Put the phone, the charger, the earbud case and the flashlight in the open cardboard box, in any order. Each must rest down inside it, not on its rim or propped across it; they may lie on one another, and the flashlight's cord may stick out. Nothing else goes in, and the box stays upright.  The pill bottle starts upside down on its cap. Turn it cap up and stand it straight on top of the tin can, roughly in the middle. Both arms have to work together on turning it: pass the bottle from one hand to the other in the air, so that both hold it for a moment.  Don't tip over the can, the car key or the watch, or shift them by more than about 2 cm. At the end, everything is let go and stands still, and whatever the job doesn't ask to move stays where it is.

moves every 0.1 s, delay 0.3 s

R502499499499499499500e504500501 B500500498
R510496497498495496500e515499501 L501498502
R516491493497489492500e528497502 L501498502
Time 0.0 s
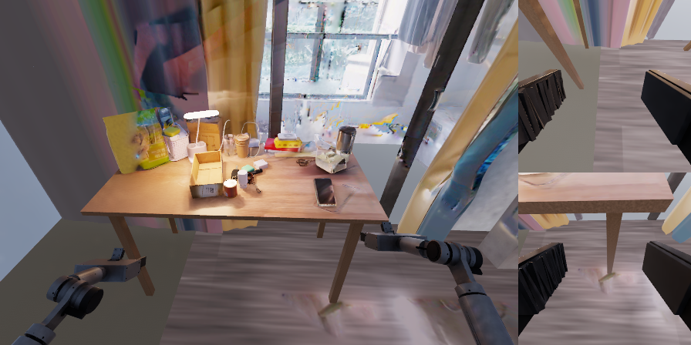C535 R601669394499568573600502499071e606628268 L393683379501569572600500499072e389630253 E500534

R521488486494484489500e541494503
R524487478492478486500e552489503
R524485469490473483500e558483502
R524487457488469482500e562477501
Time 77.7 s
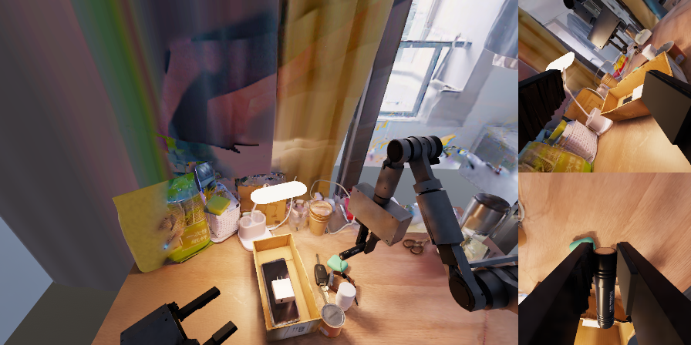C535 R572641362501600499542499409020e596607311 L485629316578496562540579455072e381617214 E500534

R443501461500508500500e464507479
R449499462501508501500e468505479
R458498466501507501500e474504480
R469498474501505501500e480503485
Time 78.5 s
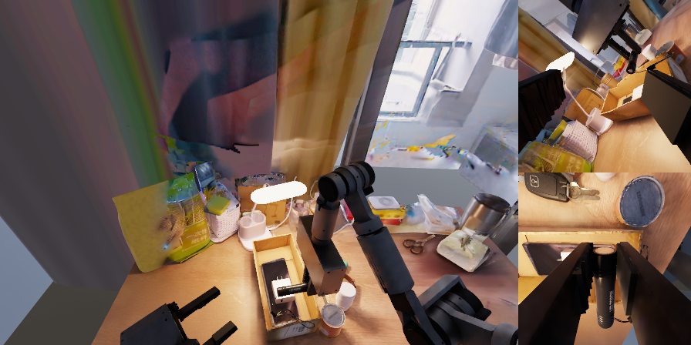C535 R531642334500600501518501402020e571612297 L485629316578496562540579455072e381617214 E500534

hold
hold
hold
hold
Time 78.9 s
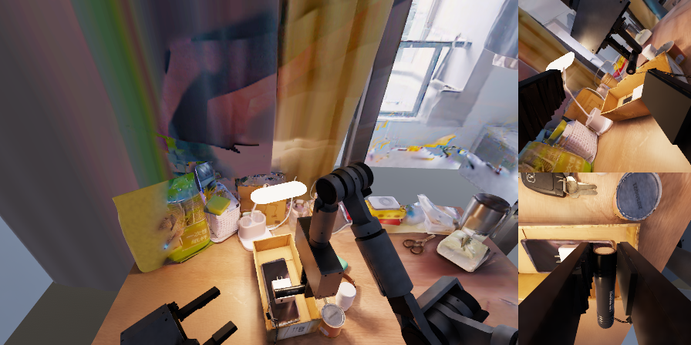C535 R531642333500600501518501402020e570612296 L485629316578496562540579455072e381617214 E500534

R500506500499500500490
R500511500
R500513500
R500513500
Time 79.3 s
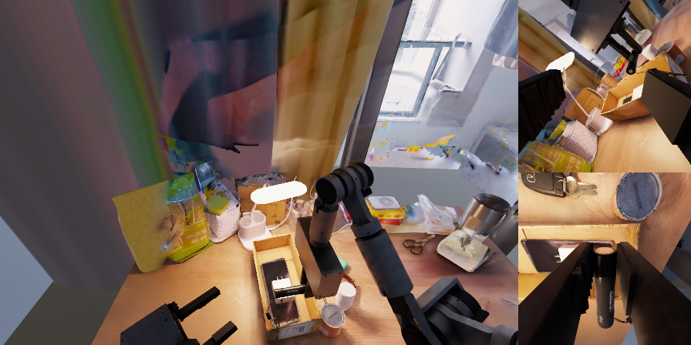C535 R531643333500600501518501402020e571612296 L485629316578496562540579455072e381617214 E500534

R500513499e511505501
R501513499e513505502
R502514500
R501514499
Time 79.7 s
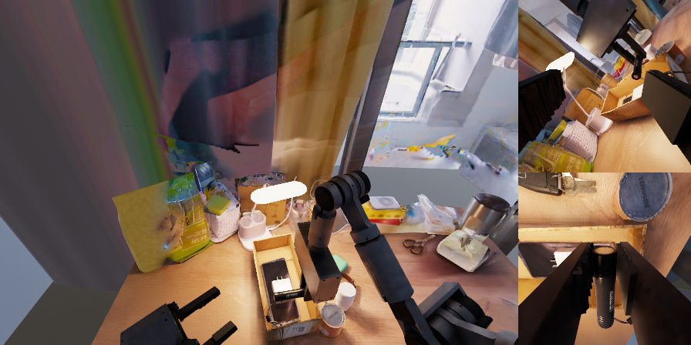C535 R530648333499600500518500402020e572614294 L485629316578496562540579455072e381617214 E500534

R501513499
R500512500
R500508500e509502503
R500507499e510502505
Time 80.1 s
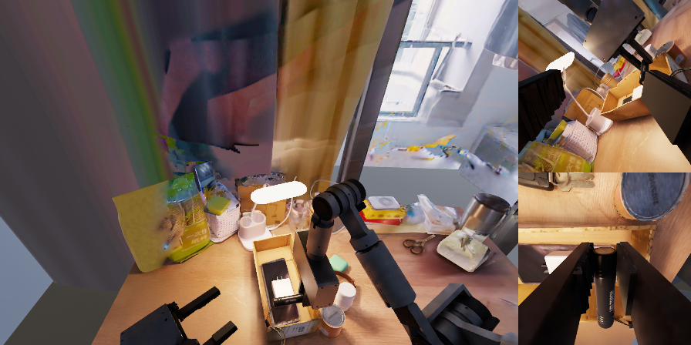C535 R531653333500600500518500402020e575616294 L485629316578496562540579455072e381617214 E500534

R501509500
R501509500
R501508500
R500507500
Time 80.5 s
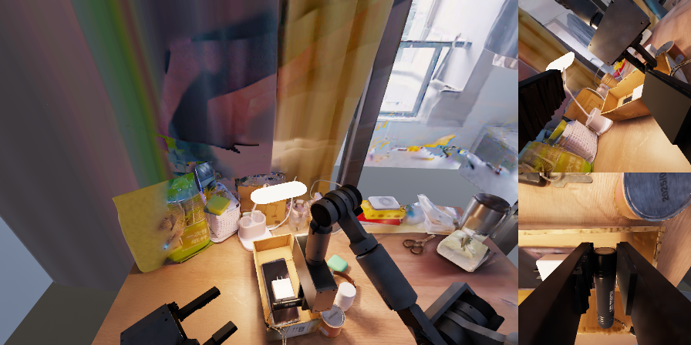C535 R531657333500600500518500402020e577617294 L485629316578496562540579455072e381617214 E500534

R500507499
R500506499e507501503
R500506499e508501504
R501506501
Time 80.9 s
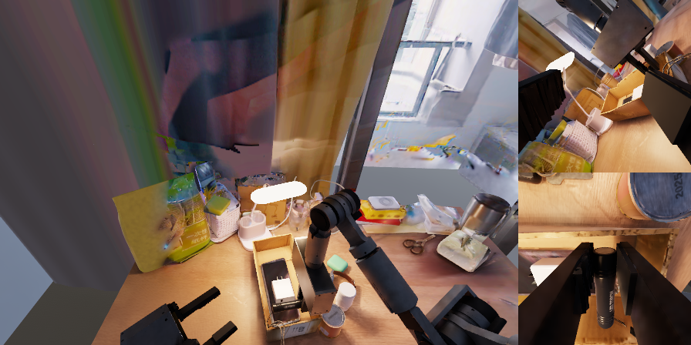C535 R531660333500600500518500402020e579617294 L485629316578496562540579455072e381617214 E500534

R501505500
R501504499
R500505500
R500504500
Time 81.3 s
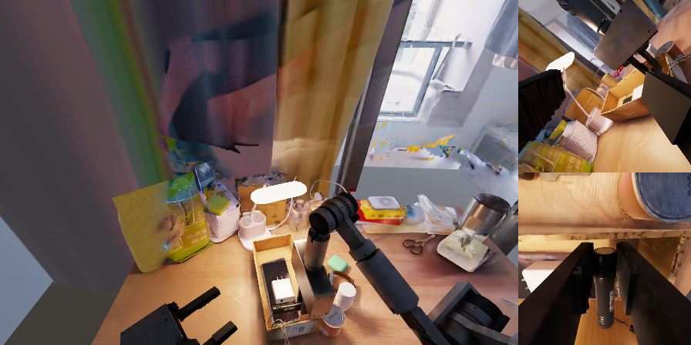C535 R531662333500600500518500402020e580618294 L485629316578496562540579455072e381617214 E500534

R500504499
R500505500
R500505500e507500504
R500504499e507500504
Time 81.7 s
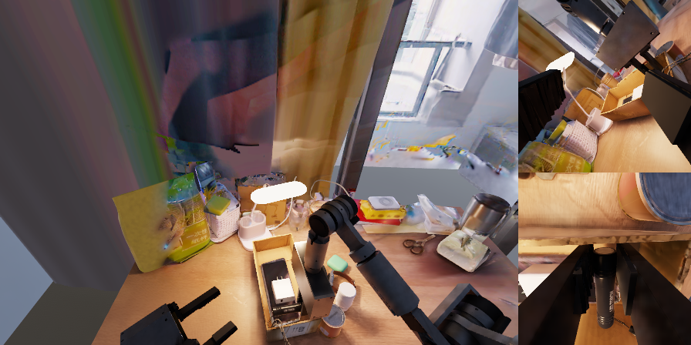C535 R531663333500600500518500402020e581618294 L485629316578496562540579455072e381617214 E500534

R501504500
R500505500
R500503500
hold
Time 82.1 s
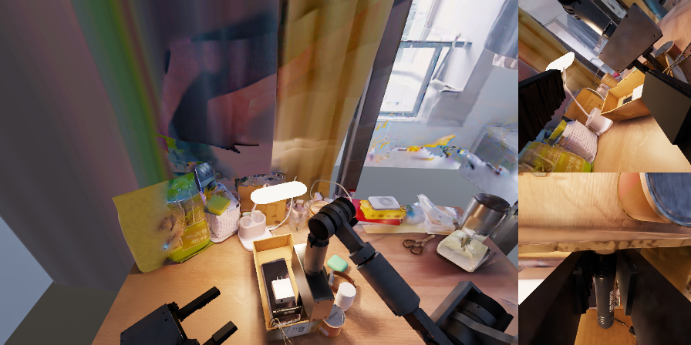C535 R531665333500600500518500402020e582618294 L485629316578496562540579455072e381617214 E500534

hold
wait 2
R500501500500500500514
R500501500500500500512
hold
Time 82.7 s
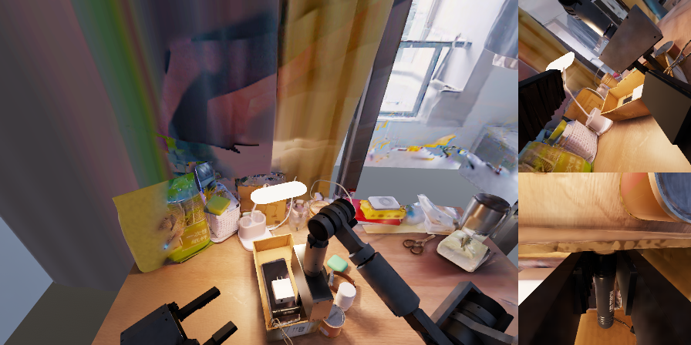C535 R531666333500600500518500402020e582618294 L485629316578496562540579455072e381617214 E500534

hold
hold
hold
R501495499
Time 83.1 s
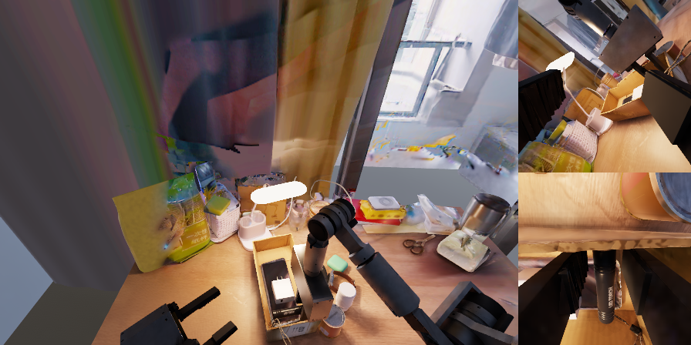C535 R531666333500600500518500402032e582618295 L485629316578496562540579455072e381617214 E500534

R500489499
R500487500
R500486501
R499487501
R499487500
R500487500
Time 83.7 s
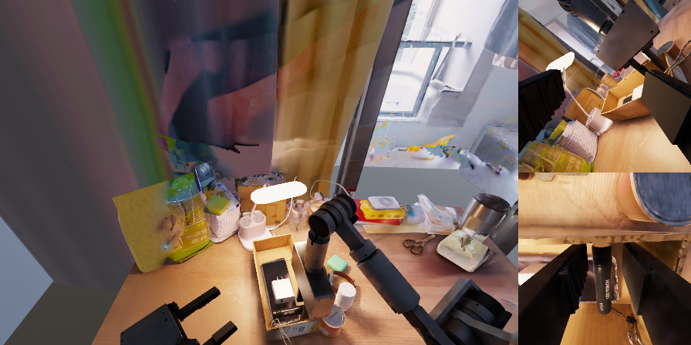C535 R531661333500600500518500402032e582617296 L485629316578496562540579455072e381617214 E500534

R500486501
R500486501
R500487501
R500487500
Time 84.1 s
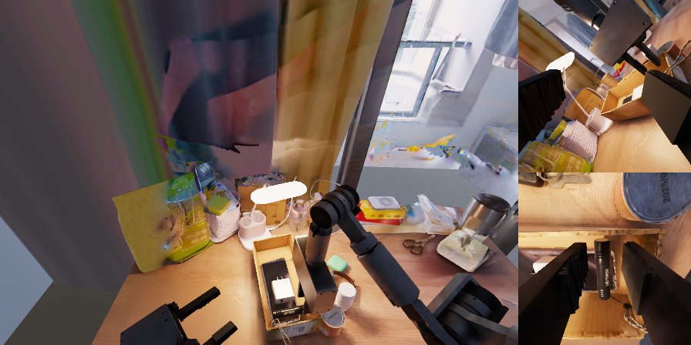C535 R531656333500600500518500402032e580615298 L485629316578496562540579455072e381617214 E500534

R501487500
R502487501
R503487502
R503487501
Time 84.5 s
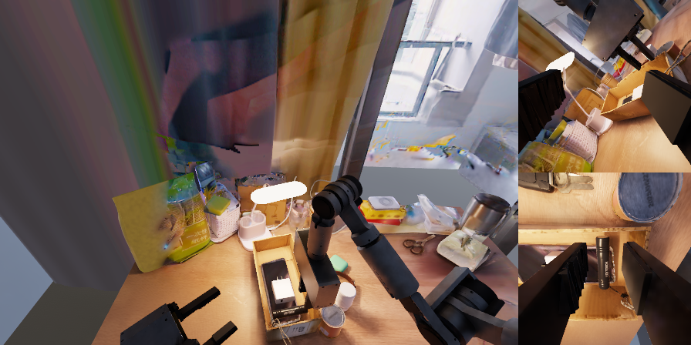C535 R532650333500600500518500402032e579614300 L485629316578496562540579455072e381617214 E500534

R503487501
R501492501
R500498501
hold
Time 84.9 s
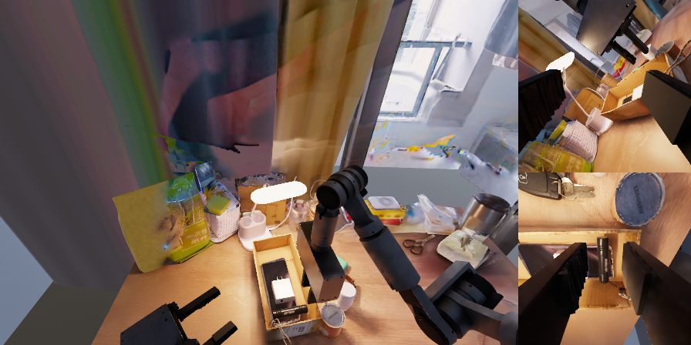C535 R533644333500600500518500402032e579612302 L485629316578496562540579455072e381617214 E500534

hold
R503503505501498500500e504501502
R511509520505492499500e516500507
R523515538508484497500e531499514
R535520550510479495500e542497517
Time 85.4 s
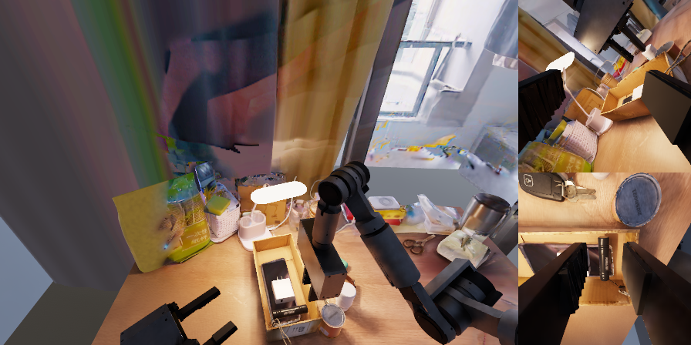C535 R533643334500600501519501402032e582611304 L485629316578496562540579455072e381617214 E500534

R544523555510478493500e549495516
R550523553509478492500e551492514
R550519546507480492500e549491511
R544514534505485492500e539491507
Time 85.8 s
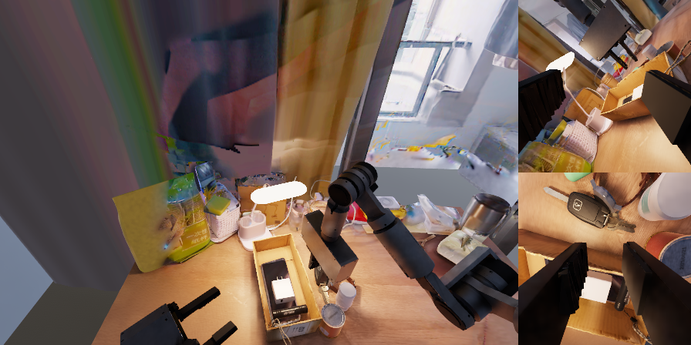C535 R543650351502599514543512411032e593610308 L485629316578496562540579455072e381617214 E500534

R529509520503491495500e524494504
R512504508501496498500e510498501
R503501501
hold
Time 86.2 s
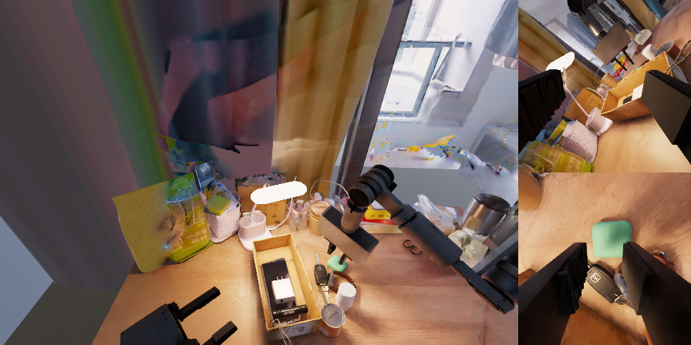C535 R562657369508596525567513427032e610607313 L485629316578496562540579455072e382617214 E500534

hold
hold
R500506500496500499538
R501511500492500498538
R500507500495500498514
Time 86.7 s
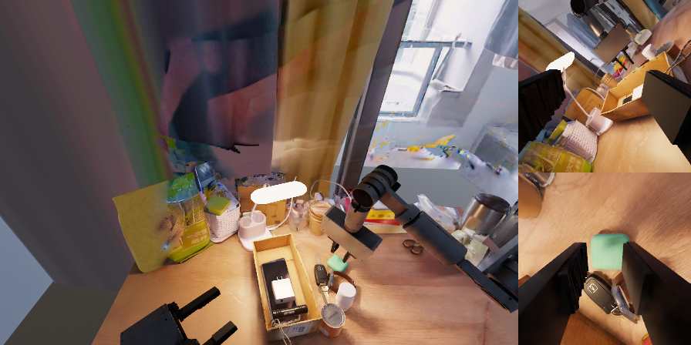C535 R563657370508596525568513428032e612606313 L485629316578496562540579455072e382617214 E500534

R500506500496500499500
R501508500496500499500e488503499
R501508500496500498500e487504497
R499508499497500499500
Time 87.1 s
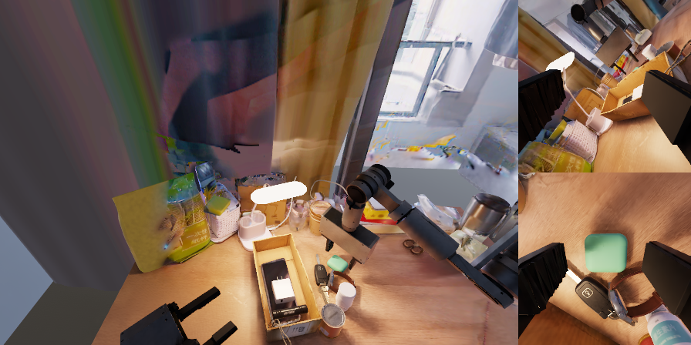C535 R564661370510598517568505427070e609605314 L485629316578496562540579455072e382617214 E500534

R501508500
R501506501
R501506500498500500500
R500506500
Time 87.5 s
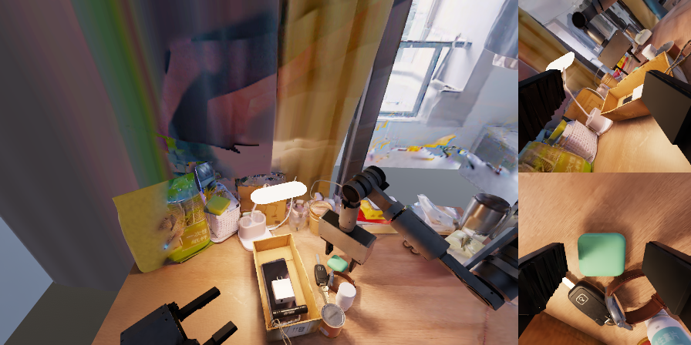C535 R564664370512598513569501427070e606606314 L485629316578496562540579455072e382617214 E500534

R500505500e494506494
R500505500e494507493
R500506499
R501505499
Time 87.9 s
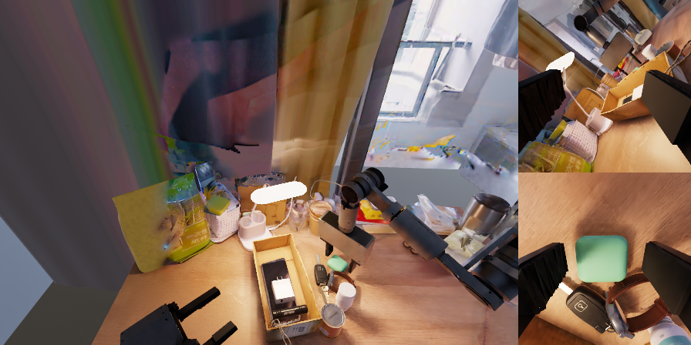C535 R564665371513598513569500427070e605606314 L485629316578496562540579455072e382617214 E500534

R500504500
R500504500
R501504500
R501505500e495505495
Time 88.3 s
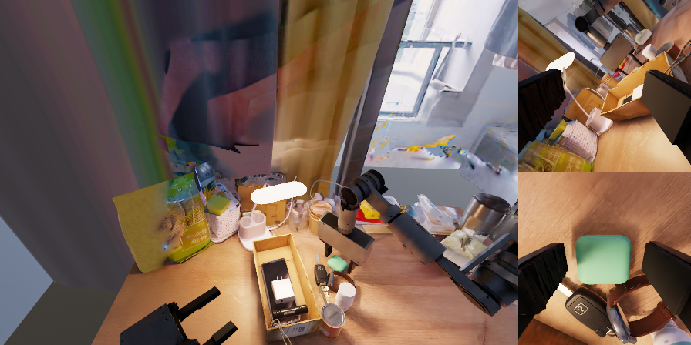C535 R565667370512599512569500427070e603608312 L485629316578496562540579455072e382617214 E500534

R501505500e494506494
R499506499
R500505500
R500502500
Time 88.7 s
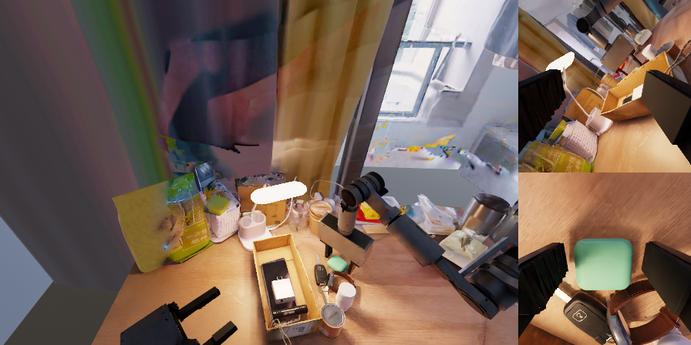C535 R565669371512598512569500427070e603609311 L485629316578496562540579455072e382617214 E500534

hold
hold
hold
R500501499500500500460
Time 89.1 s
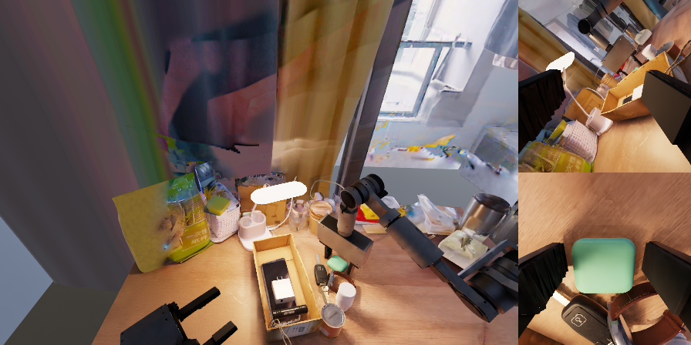C535 R565670371512599512569500427070e602609311 L485629316578496562540579455072e382617214 E500534

R500501499500500500460
R500501500500500500460
R500501500500500500460
R500501499500500500460
R500496502
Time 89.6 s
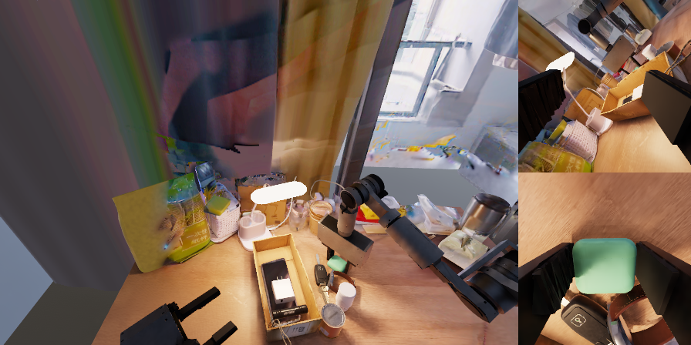C535 R565670371512598512569500427053e602609311 L485629316578496562540579455072e382617214 E500534

R500491505
R500488504
R500487501
R500487500
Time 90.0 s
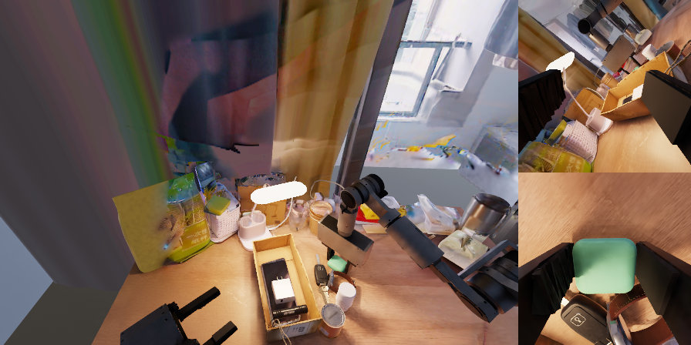C535 R565668371512598512569500427053e602609311 L485629316578496562540579455072e382617214 E500534

R500487500501499500490
R500487499501496500490e498502498
R500487498501493500490e498503497
R499488496502491500490
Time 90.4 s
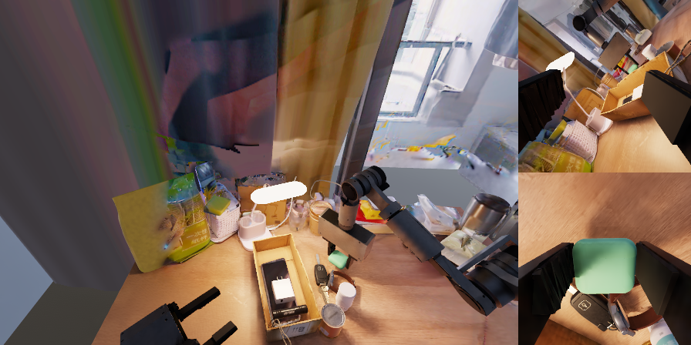C535 R565663371513598512569500428053e602608312 L485629316578496562540579455072e382617214 E500534

R499489494502489499490
R500489494502488499490
R500489494502488499490
R501489494502487499490
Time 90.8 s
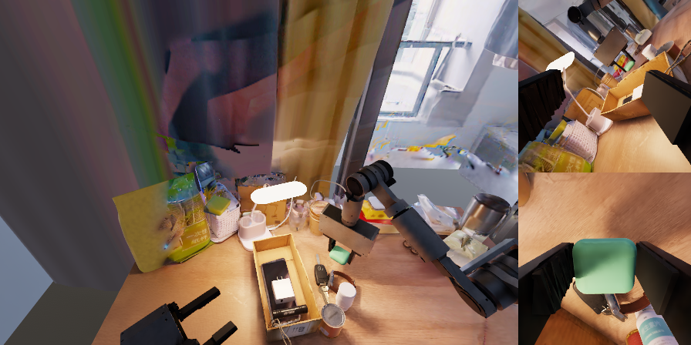C535 R564657370511598517578502438053e603608312 L485629316578496562540579455072e382617214 E500534

R501489494502487499490
R501489494503488499490e506504495
R500489494503488500490e505504495
R500494497501493500490
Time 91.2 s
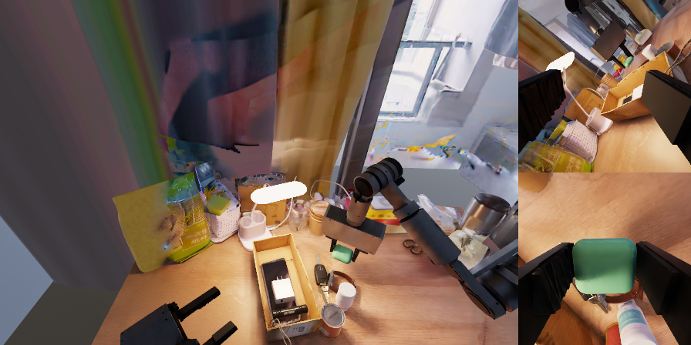C535 R564652367509597521589502454053e607609311 L485629316578496562540579455072e382617214 E500534

hold
hold
hold
hold
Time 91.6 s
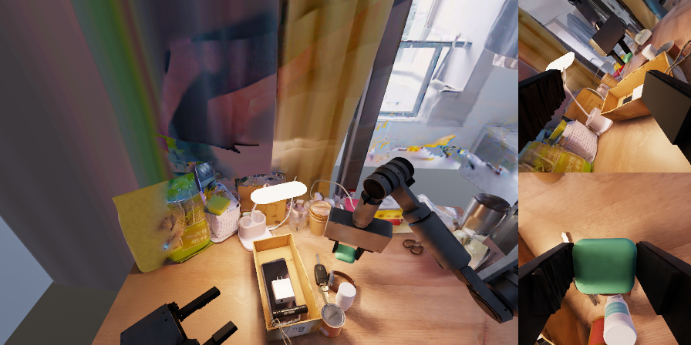C535 R564649366506597524593503464053e608610310 L485629316578496562540579455072e382617214 E500534

R493500501500498500490e494501500
R474499505501493501490e478502500
R451497508501487502490e459501499
R434495506501482502490e444499497
R425494500501478500490e436496493
R422493492501476499490e435493489
